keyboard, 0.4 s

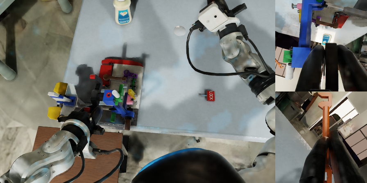R 197 438 437, -25 -8 96, 64 -76 11, 8. L -106 513 149, 23 64 73, -97 23 11, 12. Camera 661, 0 94 35, 100 0 0

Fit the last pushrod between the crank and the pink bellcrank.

R> a30 r3 s53 i7 q19 l14 x8 L> x12
